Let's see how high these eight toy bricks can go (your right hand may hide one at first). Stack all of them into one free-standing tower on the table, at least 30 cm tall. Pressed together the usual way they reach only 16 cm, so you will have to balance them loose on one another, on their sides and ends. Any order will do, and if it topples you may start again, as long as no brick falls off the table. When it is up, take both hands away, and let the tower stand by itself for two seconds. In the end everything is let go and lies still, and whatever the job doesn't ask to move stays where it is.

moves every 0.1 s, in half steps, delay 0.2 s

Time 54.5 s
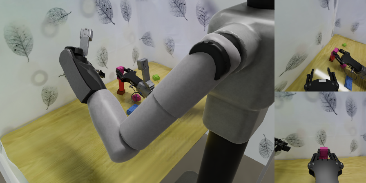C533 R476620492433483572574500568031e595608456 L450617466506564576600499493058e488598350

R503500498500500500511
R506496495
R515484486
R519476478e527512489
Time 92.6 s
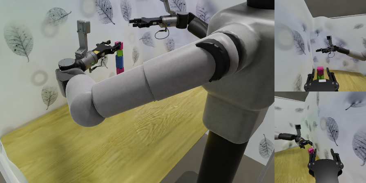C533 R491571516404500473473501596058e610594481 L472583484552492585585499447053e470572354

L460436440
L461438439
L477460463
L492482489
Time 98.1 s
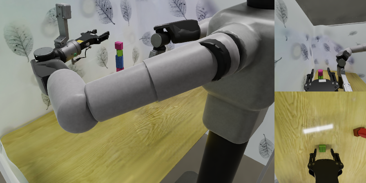C533 R517645476491599493429499571058e600567496 L462567468553492585585500447057e468564342

R504502505
hold
hold
hold
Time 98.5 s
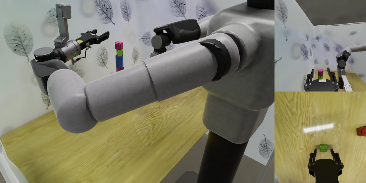C533 R518647477493600494429499570058e599565497 L462567468553492585585500447057e468564342

R500516500
R498530501500498500500
R500536497
R500534497
R500522497500500500468
R502510499499500498468
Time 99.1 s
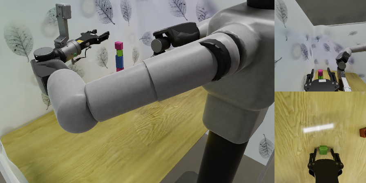C533 R518652477492600494428499570058e599567496 L462567468553492585585500447057e468564342

R500502500500500500479e494492502
R500500500502500499495
R501500502502500499495
R500500500500500500495
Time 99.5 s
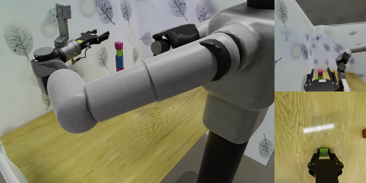C533 R518653477493600494428499570031e598568496 L462567468553492585585500447057e468564342

R500488500500500500505
R501476502
R500458503
R500446503
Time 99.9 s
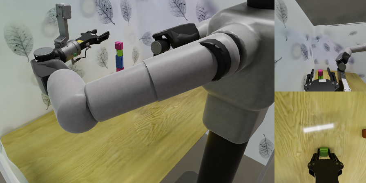C533 R518652477493600494428499570031e598566496 L462567468553492585585500447057e468564342

R497464502
R497486502
hold
hold
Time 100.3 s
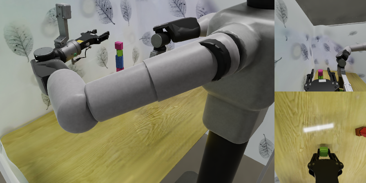C533 R518645477493600494428499569031e599563497 L462567468553492585585500447057e468564342

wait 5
R495498494498500501500e500502500
R486494475491498504500e500510497
R473488451480496510500e502522493
R461480429472494516500e506534491
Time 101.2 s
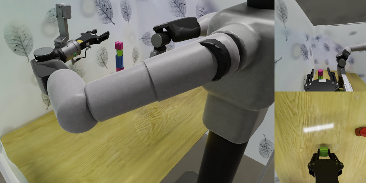C533 R517644476492599492428500569031e599564497 L462567468553492585585500447057e468564342

R452468416464494522500e508544487
R443454408458494527500e511554482
R440438407456496531500e513560478
R442424416451500535500e517564472
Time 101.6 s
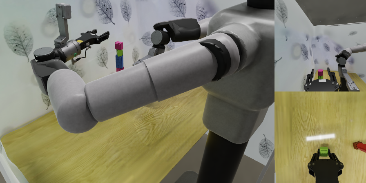C533 R509639462480594472425504566031e600570495 L462567468553492585585500447057e468564342

R444410432449502539500e523566467
R447398457449506541500e525568463
R456390481450510543500e530566460
R464390509454516545500e535562456
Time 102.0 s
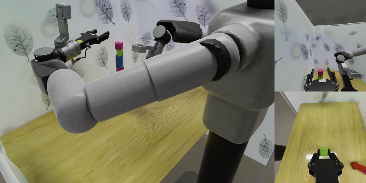C533 R497621447458571443423506563031e604582490 L462567468553492585585500447057e468564342

R477394535458520544500e536558455
R492402559461522542500e538554454
R505412576466524538500e538548454
R515428586471526535500e538542454
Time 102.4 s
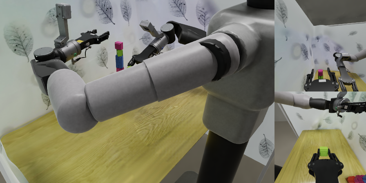C533 R490598450434533432429502570031e611593482 L462567468553492585585500447057e468564342

R525442586476526531500e536534458
R530456583481524527500e534528462
R530468573486520521500e526522468
R525480556491516514500e519516476
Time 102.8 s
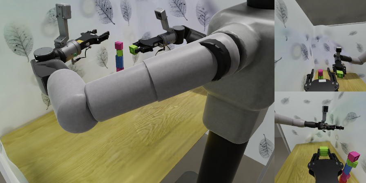C533 R493583467419502442442500581031e618601474 L462567468553492585585500447057e468564342

R517490532493510508500e514510485
R508498511495504504500e507504492
hold
hold
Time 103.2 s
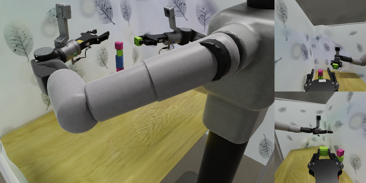C533 R498579477414491450450500586031e621604470 L462567468553492585585500447057e468564342

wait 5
R478500517
R453502531
R444500532
R447496530502500499500
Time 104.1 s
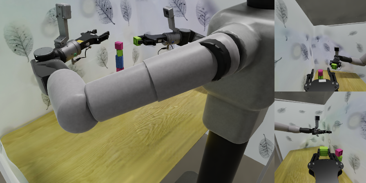C533 R495579479414490451450501587031e619603470 L462567468553492585585500447057e468564342

R452496529
R454496525
R457498523e461472527
R461498522e463470528
